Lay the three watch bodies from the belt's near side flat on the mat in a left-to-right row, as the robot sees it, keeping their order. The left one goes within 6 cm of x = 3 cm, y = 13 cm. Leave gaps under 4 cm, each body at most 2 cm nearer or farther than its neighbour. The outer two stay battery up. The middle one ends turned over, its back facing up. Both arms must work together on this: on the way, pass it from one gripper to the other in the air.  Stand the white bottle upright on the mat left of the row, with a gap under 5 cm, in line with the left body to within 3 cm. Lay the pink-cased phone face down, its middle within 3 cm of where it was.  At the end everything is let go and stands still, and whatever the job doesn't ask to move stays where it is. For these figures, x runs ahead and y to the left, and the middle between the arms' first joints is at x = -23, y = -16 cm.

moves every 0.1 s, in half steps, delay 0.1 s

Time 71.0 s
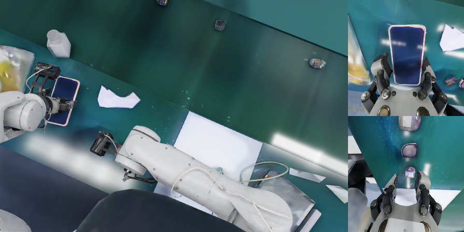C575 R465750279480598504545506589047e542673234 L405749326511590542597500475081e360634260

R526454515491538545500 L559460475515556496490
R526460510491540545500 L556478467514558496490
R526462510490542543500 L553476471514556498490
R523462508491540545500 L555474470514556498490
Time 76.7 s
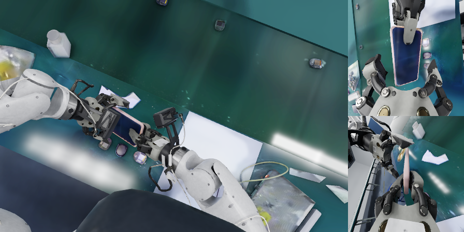C575 R465719295420525554556565552012e560694195 L458720299569572490454533417111e361636261

R504500500582474443490e522486515
R503504497580472444490e519486514
R502500499579472446490
R504502500580474444490
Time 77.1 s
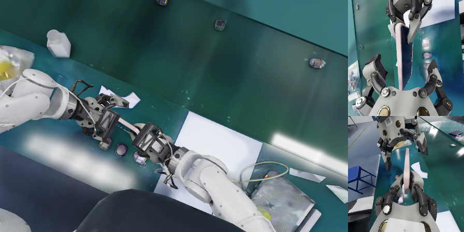C575 R465718295420526554555497583012e565690200 L458720299569572490454533417111e361636261

R504504500582474443490
R504502500582474443490
R504502500582474443490e518478523
R504500500580472444490e516478522
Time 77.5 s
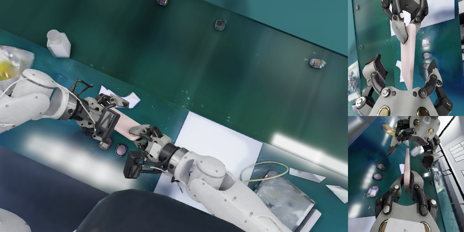C575 R465719295420526554523430568012e570685206 L458720299569572490454533417111e361636261

R503500501579474446490
R503498503579474446490
R504502500569478453490
R506500504562480458490
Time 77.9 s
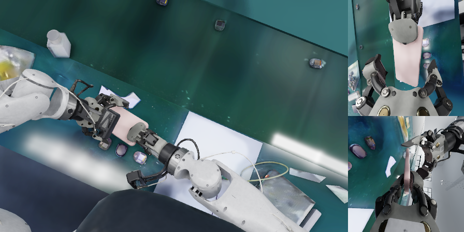C575 R464718294420526554480404518012e573680211 L458720299569572490454533417111e361636261

R505502502545486468490
R504500505532490478490
R500496500518494490490
hold
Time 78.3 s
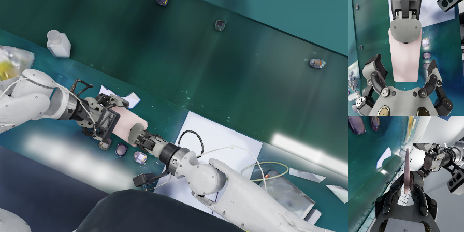C575 R465719294420527554460409487012e575676214 L458720299569572490454533417111e361636261

hold
hold
hold
hold
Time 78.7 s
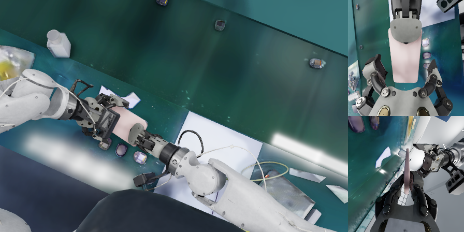C575 R465719294420527554460410486012e575676215 L458720299569572490454533417111e361636261

hold
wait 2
L505512507502500499484
L508522514502500499484
L507516510500500500460
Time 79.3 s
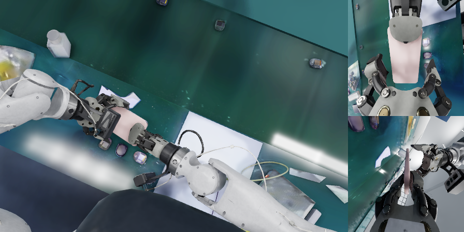C575 R465719295420526554460410485012e575676215 L459721300569572490454533418101e362637261

L503506503500500500460
L502502499500500500460
L501502497500500500460
L501502497500500500460
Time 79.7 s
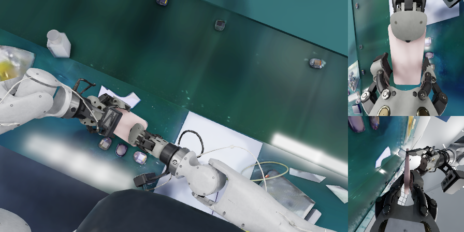C575 R465719294420527554460410485012e575676214 L459722301569571491454533418083e362640261

L501502497500500500460
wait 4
R501500502498500501529
R501500502498500501529
R500502500500500500523
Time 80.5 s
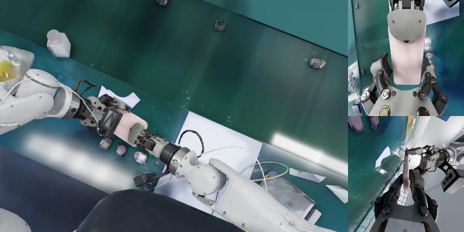C575 R465718295420526555460409486026e575676214 L459723300569572491454533417083e362640261

R498506496499500498506 L500498504
R498506496 L500498504
R498506496 L502498504
R498504496 L502498504
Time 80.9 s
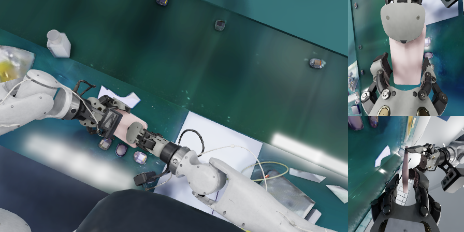C575 R465718295421526555460410485040e576675214 L459723300569572490454533418083e362640261

R526494480 L481504517500498500490
R553484462 L460512528498496501490
R586478448 L441522536493472503490
R600472440 L437528531487450506490
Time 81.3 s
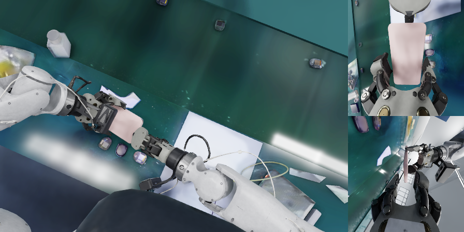C575 R471716289420526554460409486040e581673209 L455724304570571493459533415083e362638261

R590478451 L433534520483444507490
R571484463 L437534516483444505490
R537490480 L436534514483444505490
R517498493 L436532514483442505490
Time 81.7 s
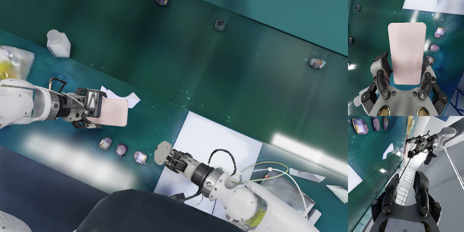C575 R486712280420527554460409486040e592667198 L443729312567573515497523403083e360630259

R504498498 L435532515481442506490
L437532516481444506490
L438530518483444507490
L440530517483444505490
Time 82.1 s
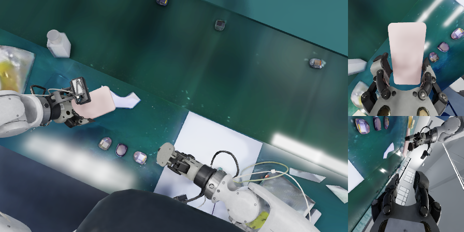C575 R487711280421527555460409486040e593666197 L430735317554578532539511409083e359625259

L442530516483444505490
L439530520485442504490
L441530519484442503490
L441530519483442505490
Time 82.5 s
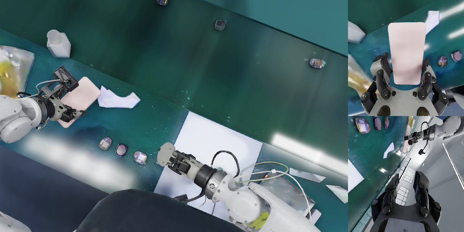C575 R487711280421527555460410486040e593666197 L417741322535583542574503433083e359626259

L444526522485444504490
L448522527486444502490
L455528522488454503490
L465532519493464503490
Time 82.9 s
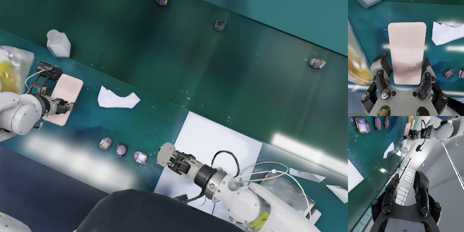C575 R487711280421527555460410486040e593666197 L405747326514589542595500468083e360632259

L481542511496478500490
L494550507497492499490
L498548501e507556486
L499542498e507548486
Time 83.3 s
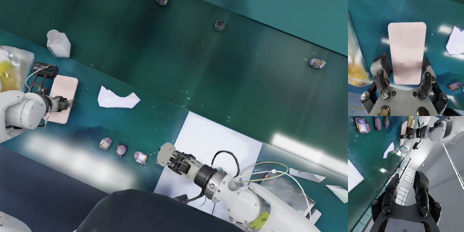C575 R487711280421527555460410486040e593666197 L402755328508591541598500481083e361641258

L497522499500498500517
L499508498500498500517
L498500501501500502514
hold
